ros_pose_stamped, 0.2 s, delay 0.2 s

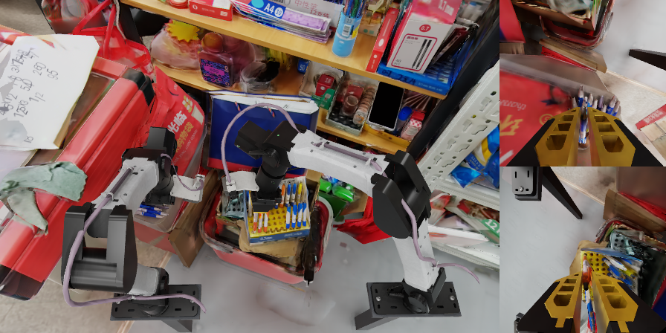R 211 68 99, -25 28 -93, 96 16 -21, 11. L 262 300 63, 17 6 -98, -98 8 -17, 8. Camera -158 87 959, 49 0 -87, -1 -100 0
right_pose: {position: {x: 0.2114, y: 0.0684, z: 0.0986}, orientation: {x: -0.646, y: -0.738, z: -0.024, w: 0.191}}
right_gripper: {position: 0.0107}
left_pose: {position: {x: 0.2617, y: 0.3003, z: 0.0629}, orientation: {x: -0.677, y: 0.731, z: -0.036, w: 0.084}}
left_gripper: {position: 0.0079}

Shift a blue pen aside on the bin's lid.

right_pose: {position: {x: 0.2128, y: 0.0691, z: 0.0978}, orientation: {x: -0.647, y: -0.738, z: -0.023, w: 0.193}}
right_gripper: {position: 0.0000}
left_pose: {position: {x: 0.2643, y: 0.2996, z: 0.0680}, orientation: {x: -0.677, y: 0.730, z: -0.042, w: 0.088}}
left_gripper: {position: 0.0018}
